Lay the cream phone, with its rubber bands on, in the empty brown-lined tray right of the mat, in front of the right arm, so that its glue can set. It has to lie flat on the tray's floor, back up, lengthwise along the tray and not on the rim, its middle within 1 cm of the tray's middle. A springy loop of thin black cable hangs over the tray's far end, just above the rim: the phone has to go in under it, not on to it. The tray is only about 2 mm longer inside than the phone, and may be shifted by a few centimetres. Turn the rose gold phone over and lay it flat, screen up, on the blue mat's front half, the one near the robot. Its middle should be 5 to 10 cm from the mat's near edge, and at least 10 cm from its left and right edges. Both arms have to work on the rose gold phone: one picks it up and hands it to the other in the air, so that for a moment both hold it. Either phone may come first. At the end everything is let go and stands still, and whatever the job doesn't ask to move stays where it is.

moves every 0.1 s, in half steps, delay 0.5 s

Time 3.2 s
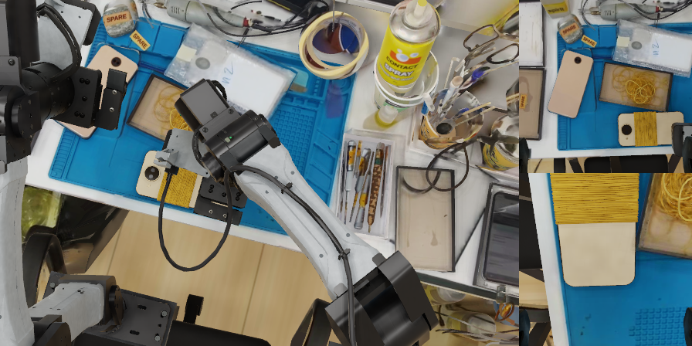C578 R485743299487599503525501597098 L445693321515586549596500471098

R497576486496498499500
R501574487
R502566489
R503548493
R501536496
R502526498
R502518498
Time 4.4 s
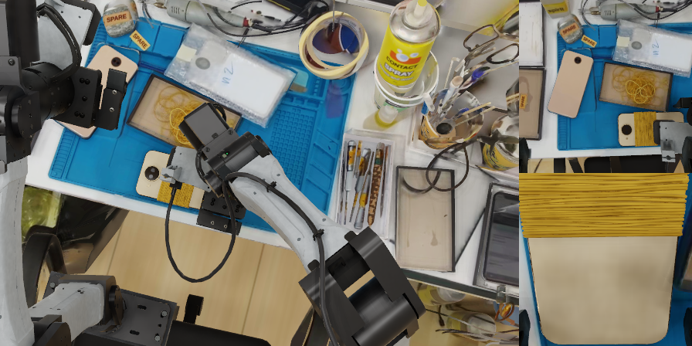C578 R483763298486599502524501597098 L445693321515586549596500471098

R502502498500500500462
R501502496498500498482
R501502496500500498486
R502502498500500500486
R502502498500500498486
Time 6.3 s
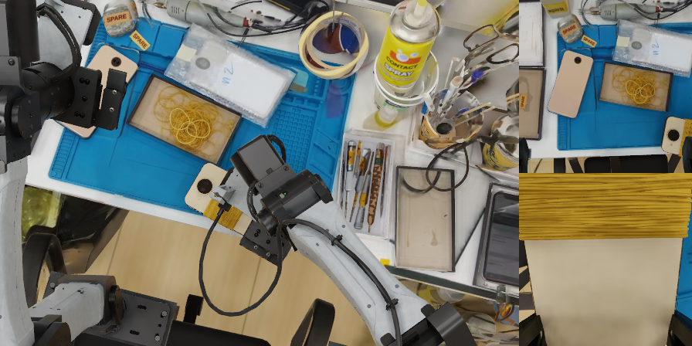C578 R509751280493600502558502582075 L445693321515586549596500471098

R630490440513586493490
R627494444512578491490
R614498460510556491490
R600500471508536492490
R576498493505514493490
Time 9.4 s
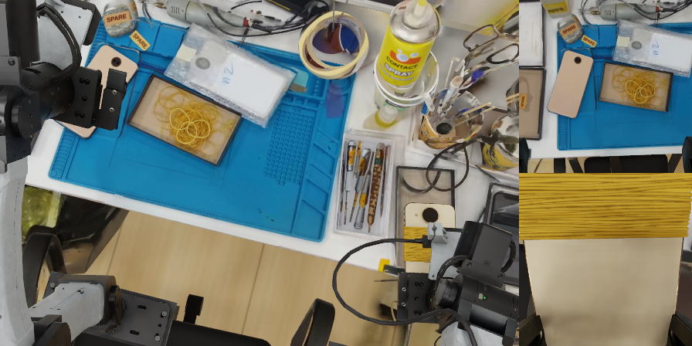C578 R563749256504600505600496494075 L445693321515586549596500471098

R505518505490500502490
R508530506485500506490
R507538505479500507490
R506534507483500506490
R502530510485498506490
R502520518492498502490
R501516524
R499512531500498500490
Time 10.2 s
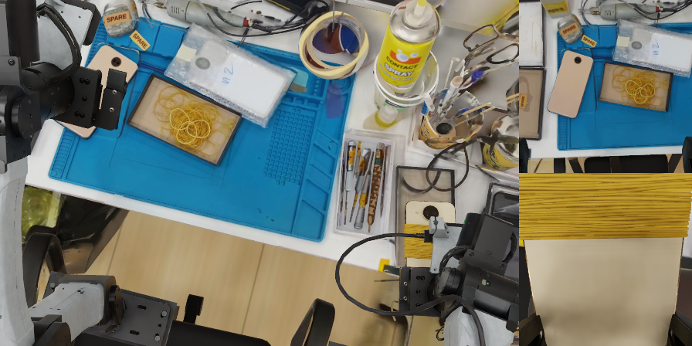C578 R564753258502600499600498493075 L445693321515586549596500471098

R498510535502498502490
R496508536502500502490
R493508534502500502490
R493508530502500502490
R492508527502500502490
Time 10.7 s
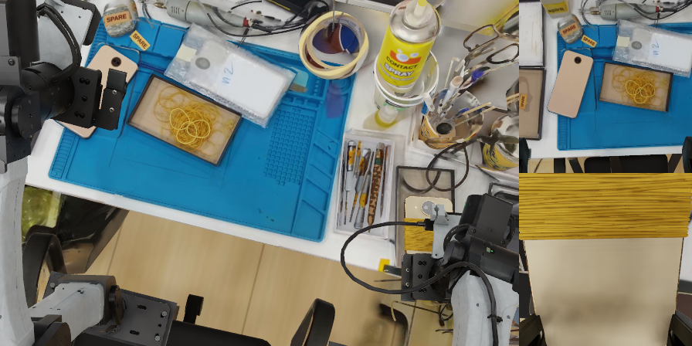C578 R566757262500600495600500494075 L445693321515586549596500471098

R493508522
R492506520501502504490
R491506516
R491506514500500502490
R492504508
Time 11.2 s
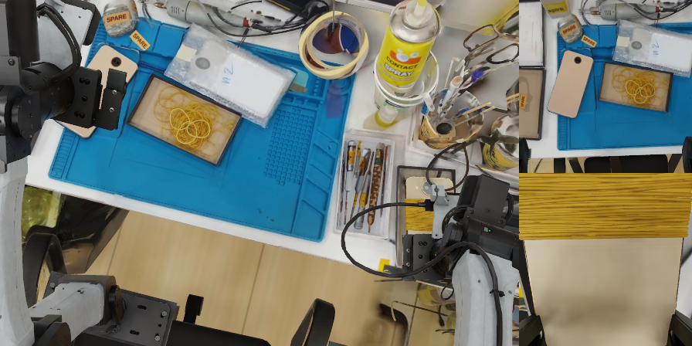C578 R566758270501600498600499495075 L445693321515586549596500471098

R491504504500500502490
R492504502
R492504502
R492504500
R492504500
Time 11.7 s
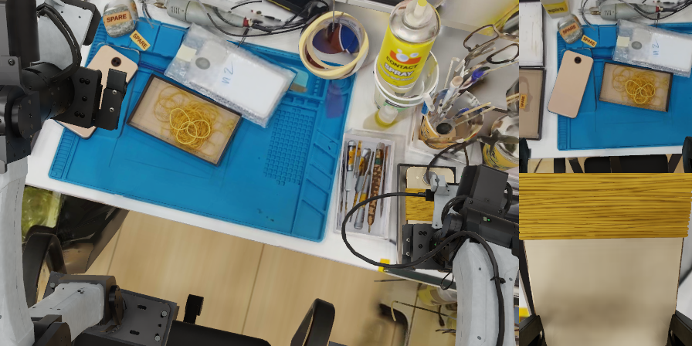C578 R566758273501600500600499494075 L445693321515586549596500471098

R492504500
R492504500
R492504500
R492504500
R494504499
R495504497
R497504497
R497504497
R497504497
R499504496
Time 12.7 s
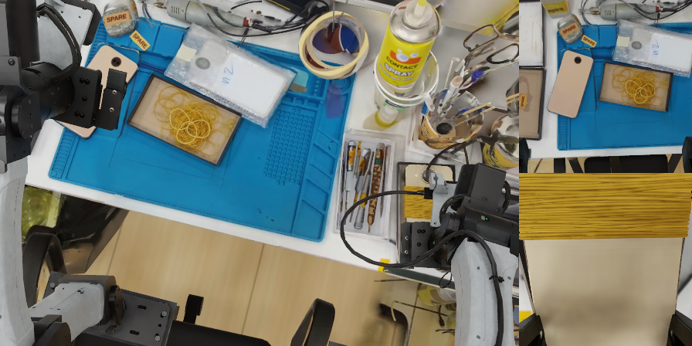C578 R566758274500600500600500494075 L445693321515586549596500471098

R499504496
R499504496
R499504496
R499504496
R499502496498500500518
R499502496498500500518
R499502496498500500513
R499502496
R499502496
R499502496
R499486496
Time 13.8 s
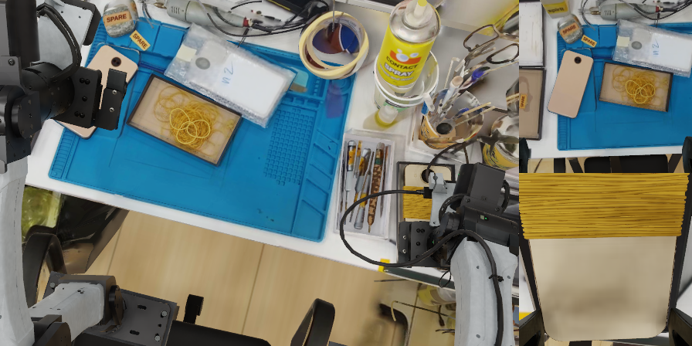C578 R566759274500600501600500494092 L445693321515586549596500471098

R501470496
R502432498508500500507
R503400503518500498507
R503374505530500497500
R505366505536500496500
R504390499532498497500
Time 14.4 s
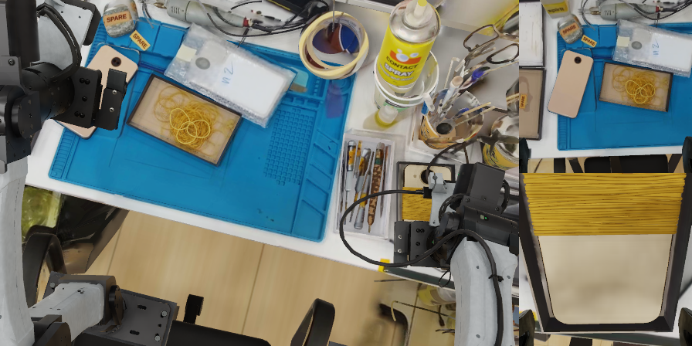C578 R565757273499600499600501494092 L445693321515586549596500471098

R503416497526498498500
R501454496515498501500
R501478496508498500500
R503490497
R503492495
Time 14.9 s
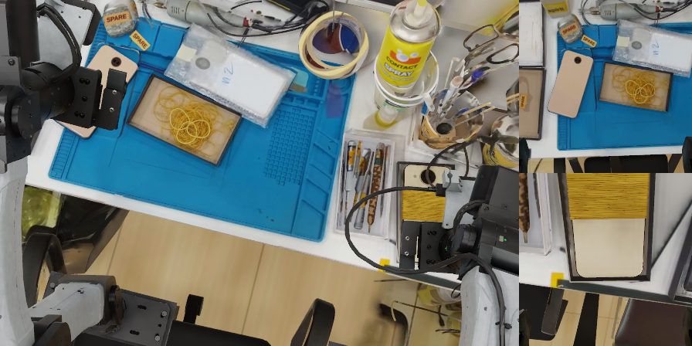C578 R565735273501599514600500493098 L445693321515586549596500471098

R503492495
R503492495
R505492495
R503492495
R503494497
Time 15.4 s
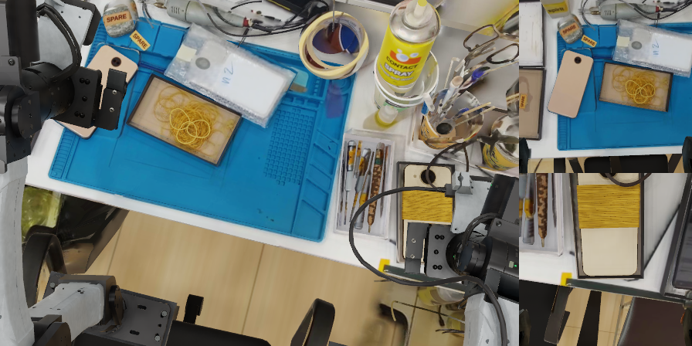C578 R564730273500598520600501493098 L445693321515586549596500471098

R503494497
R503494497
R503496497
R503496497
R503494497
R503496497
R503494497
R503494497
R503494497
R488492501509504504500 L491508516498504500500
R473490506519510510500 L480516531496506501500
R448488514532518523500 L469536554495512503500
R424496519537526537500 L467548569495518503500
R402504520537528553500 L464570574493524504500
R392504523537530565500 L463592572490528502500
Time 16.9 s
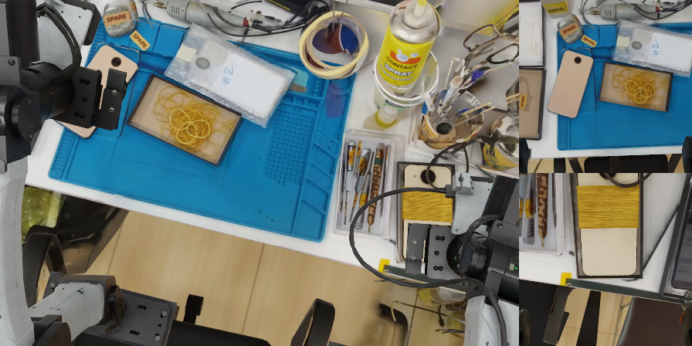C578 R564729273500598521600501494098 L445693321515586549596500471098

R386508524532528577500 L467614563486530503500
R385510526525524584500 L473626553486532501500
R385514528514514589500 L480634539486530501500
R389518527506506591500 L484636530488528501500
R395524526498498589500 L492626518490524500500
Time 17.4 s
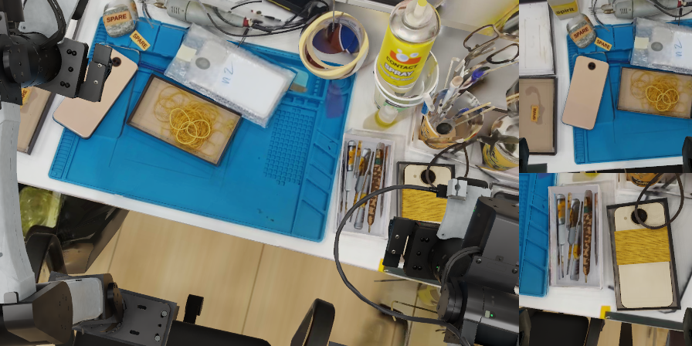C578 R552724279488584553597522487098 L436705335515589543594502465098

R398530521491490586500 L494616510492520500500
R406534519483484580500 L497592503494514499500
R412542518476478573500 L498572498495510497500
R420544516472472564500 L500544498497506497500
R424544515470468558500 L502524498
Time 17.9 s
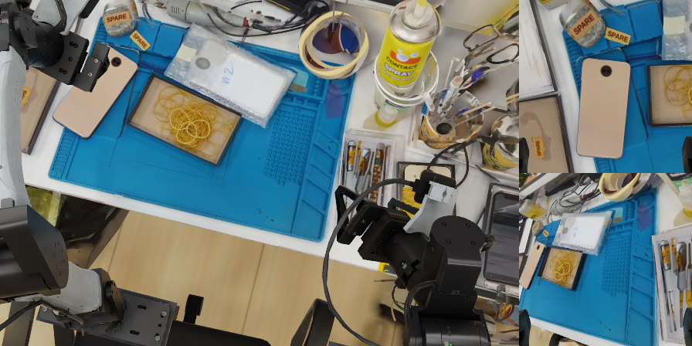C578 R532720289455550574573568498098 L431732344518593533587501450098

R425544515469464552500 L502512498
R425542515466458549500 L502510500
R427544515463456543500 L502510498
R430532518466456541500 L502510500
R440514518473460533500 L502510498
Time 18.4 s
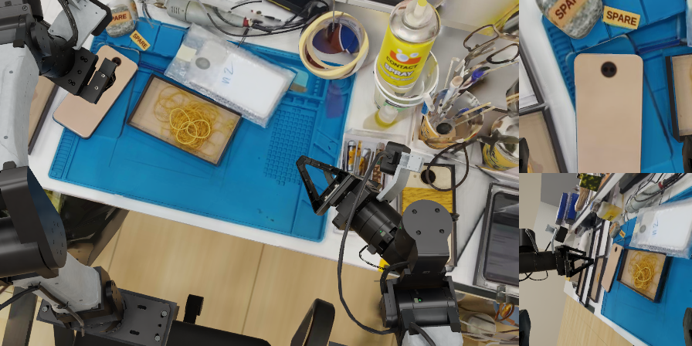C578 R516720300428521567536593510098 L430744345519594529584501445098

R452510515475466526500 L502510498
R470510503479478517500 L502510500
R483508496484486510500 L502510500
R490506492489492505500 L502508500
R493504495492496502500 L502508500
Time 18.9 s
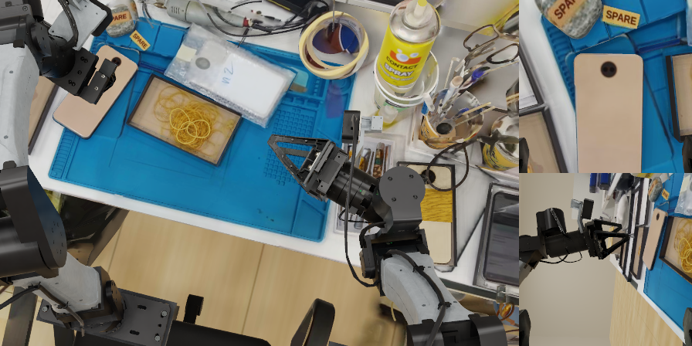C578 R503725308411504545507600506098 L430744345519594529583501445098

R493506497 L502510500
R494506499 L502510500
R494504499 L502510500
R494504499 L502510500
R494504499 L502510500
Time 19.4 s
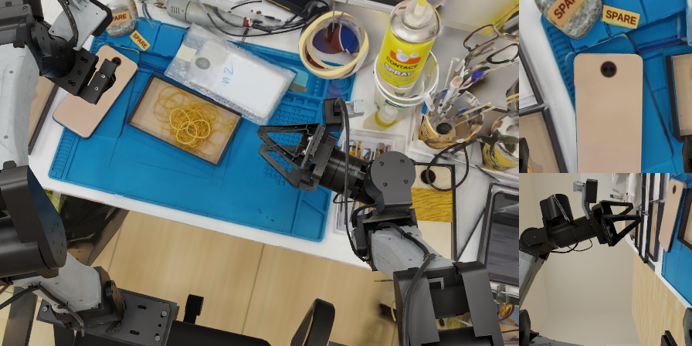C578 R500726309407500536500600499098 L430744345519594529583501445098

R494504499 L502508498
R494504499 L502506498
R496504499
R498504500
R500504502
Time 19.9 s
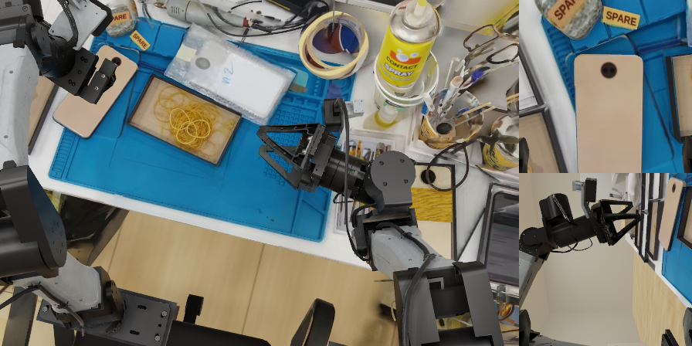C578 R500726309407500536500600499098 L431745345519594529583500445098

R500504502
R500504502
R500504502
R500504502
R500504502
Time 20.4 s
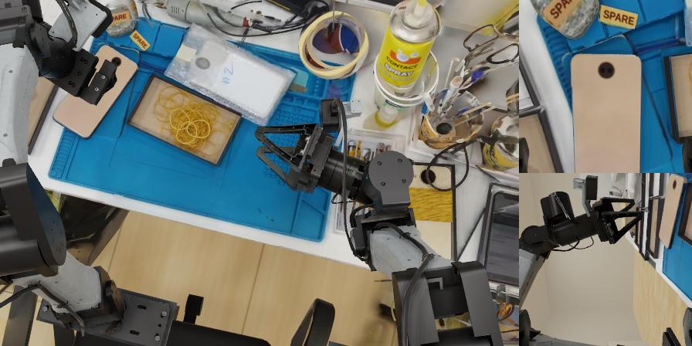C578 R499726308406500535500600498098 L431745345521594529583499445098

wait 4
L502518502
L503536503
L506562501
L508578498
L509574496
L509566494
L507546496
L508536498
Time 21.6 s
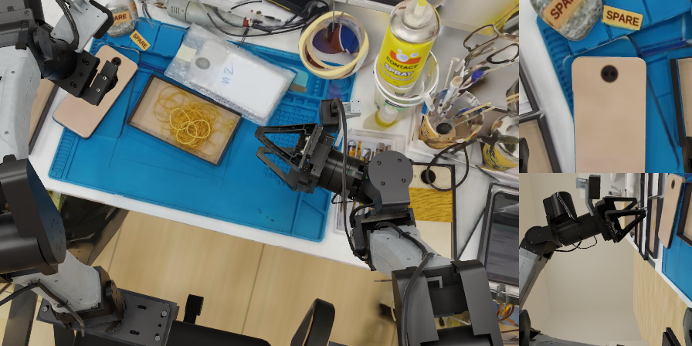C578 R499726308406501535500600497098 L431751346520593531583500444098

L506524499
L506518499
L506510499
L506504501
L506502499
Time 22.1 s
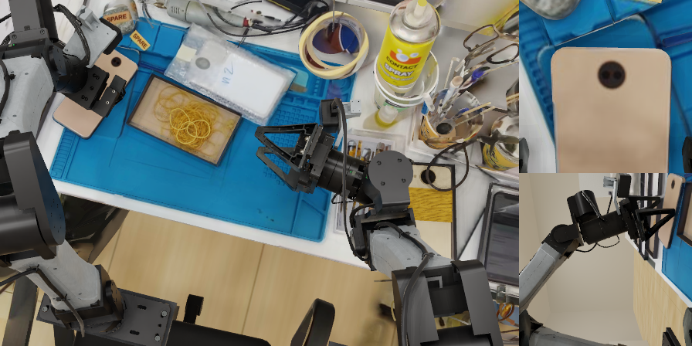C578 R499726308406501535500600497098 L431764345520593529583499444098

L506502499
L506502499
L506502499
L506502499
L504502499
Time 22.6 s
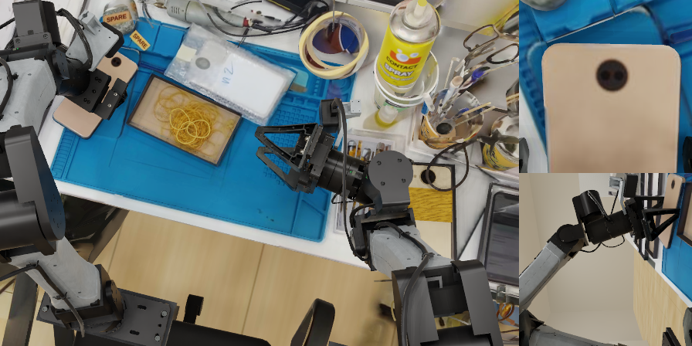C578 R499726308406501535500600497098 L431766345521593529583499445098

L504502499
L504502499
L504502499
L504502499
L504502499
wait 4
L500502500498500500462
L500502500498500500462
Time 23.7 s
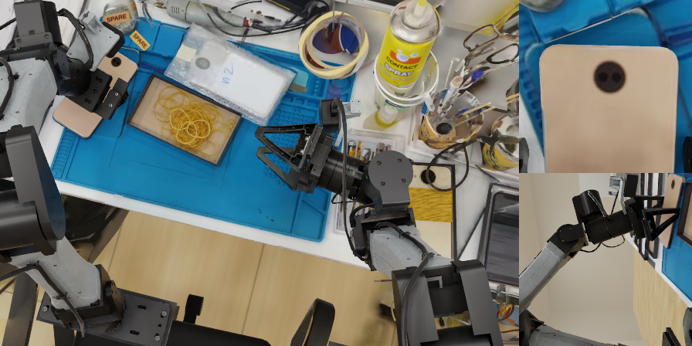C578 R499726308406501535500600497098 L431766345521593529583499445098

L498502498498500500482
L503502495498502498485
L503502495498502498485
L503504495498502498485
L503490495
L505474495
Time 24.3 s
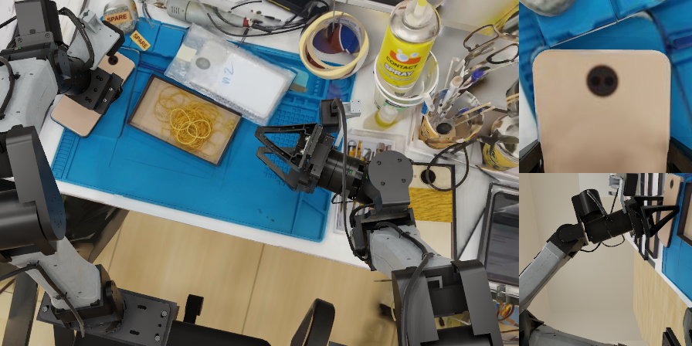C578 R499726308406501535500600497098 L431766346520593530584500445075

L509448496503496493490
L514422497508490488490
L525398501517478478490
L535374508529470467490
L547372508538460452490
L558384501538456440490
L565400489529456428490
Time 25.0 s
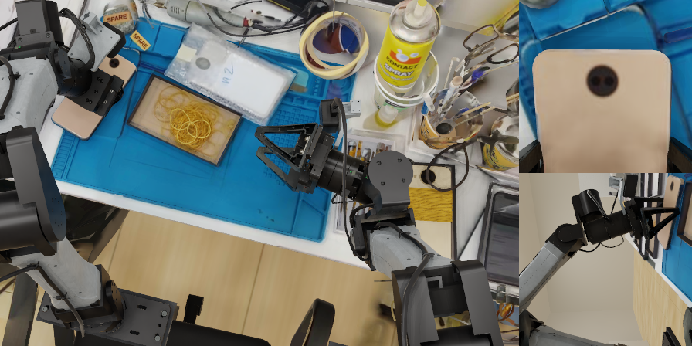C578 R499726308406501535500600497098 L432765343521594525584495446075

L570408482523458421490
L576410483520464415490
L579410480514470411490
L584414475507480406490
L589416467503488405490
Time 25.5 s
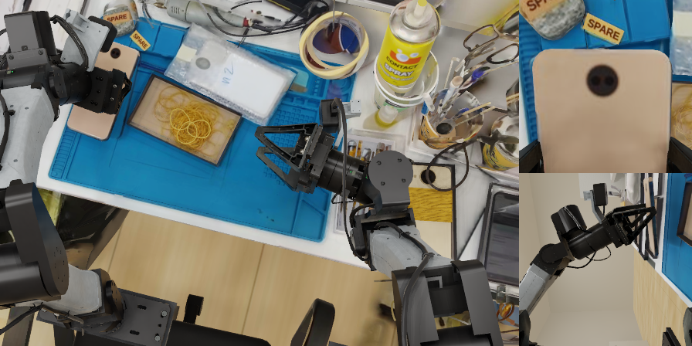C578 R499726308406501535500600497098 L440750342534582547592482465075

L594420464495498405490
L595422460488506404490
L595428458481516408490
L592434452474522414490
L589444451468532421490
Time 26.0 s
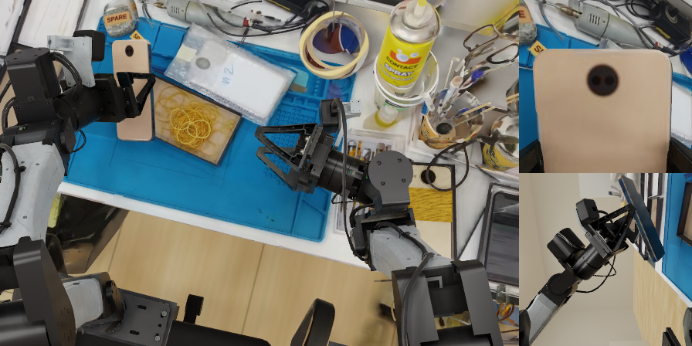C578 R499726308406501535500600497098 L452741339555554564579442481075

L585458452459536427490
L578472454453538439490
L568476458453540447490
L552478466460534460490
L541484472465528471490
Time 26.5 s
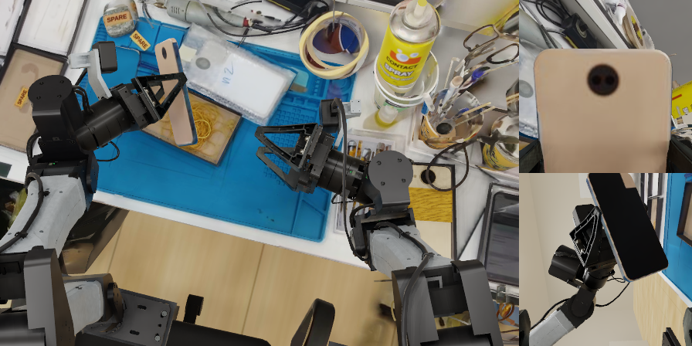C578 R499726308406501535500600497098 L470731334578519560538410478075

L522484481476518483490
L510484490488512491490
L501482496497506495490
L500480498
L500480500505504497490
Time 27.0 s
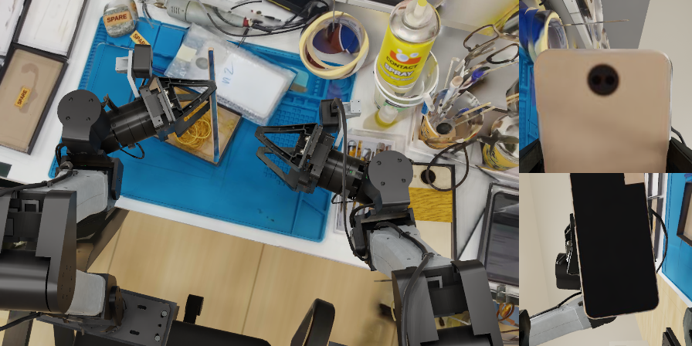C578 R499726308406501535500600497098 L483728328592502539504400494075

L500480500508504498490
L500482500506502499490
L500482500506502499490
L500482500506502501490
L498482500508502500490
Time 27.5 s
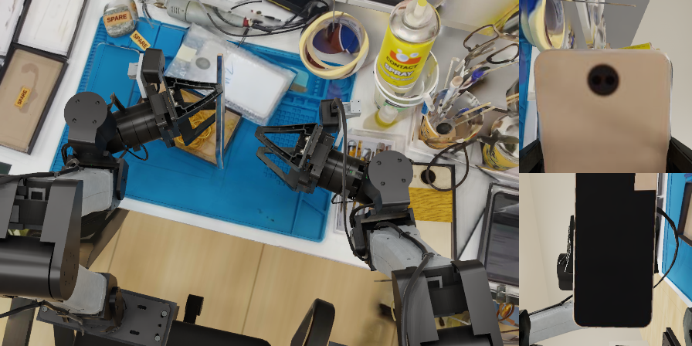C578 R499726308406501535500600497098 L484728327593501536500400502075

L498480500508502500490
L498476500510502500490
L498476500510502500490
R482502504498498500500 L498476500510502500490
R465504508494496501500 L498476500510502500490
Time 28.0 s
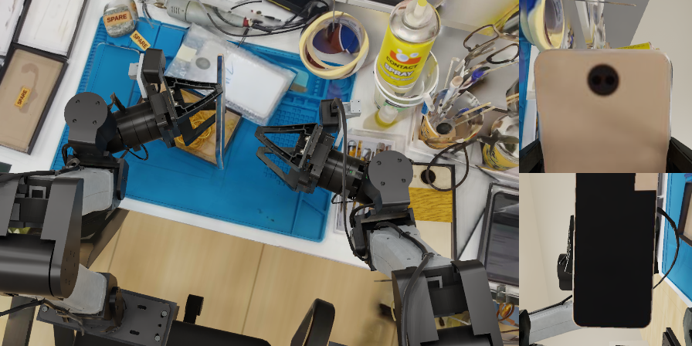C578 R499726308406501535500600497098 L485729327593501536500400504075

R444504517492494502500 L498476500510502500490
R438500526492496502500 L498476500510502500490
R445498527494500501500 L498478500510502500490
R455496527 L498478502510502500490
R470496523498506500500 L499482504508500500490
R480498521498506500500 L499484504508500500490
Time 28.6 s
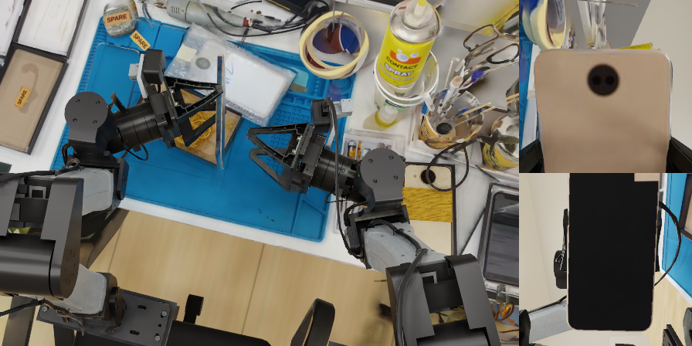C578 R494728308405501531500600495098 L485729327593501536500400504075

R491498516500506500500 L499484504508500500490
R496498511 L497484507508500500490
R500496508 L497484507508500500490
R500496508 L499484506508500500490
R499496506 L499484506508500500490
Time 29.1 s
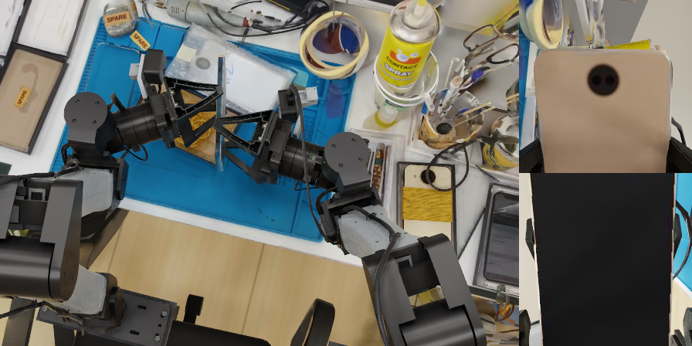C578 R484728312404502529500600492098 L485728326594501534500400503075

R499496506 L499484506508498500490
R499496506 L497484507508498500490
R499496506 L497484507508498500490
R499496506 L497484507508498500490
R499496506 L497484507508498500490
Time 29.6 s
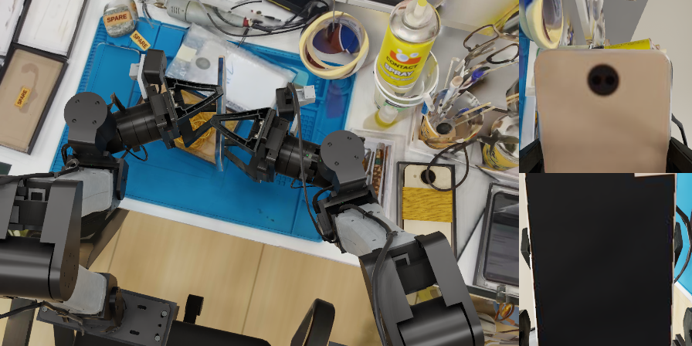C578 R484728312405502530500600492098 L485728326594501534500400503075

R499496504 L497484507508498500490
L497486507506498501490
L499490506
L499492506
L500494508
L500494508
L500494508
L500494508
L498494509
